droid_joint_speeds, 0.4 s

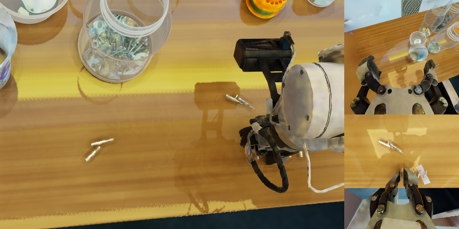R joints -171 64 133 -107 68 48 4, 282 -128 12, 0 0 -100, 5 -100 0, 8. L joints 109 -80 -121 -134 51 -29 -61, 358 335 218, 79 -24 -57, -27 -96 2, 120. Camera 138 193 847, 21 -23 -95, -5 -97 22

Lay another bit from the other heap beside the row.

[0.33, 0.23, -0.28, -0.09, -0.05, -0.27, 0.18, 0.94, 0.00, 0.00, 0.00, 0.00, 0.00, 0.00, 0.00, 0.00]
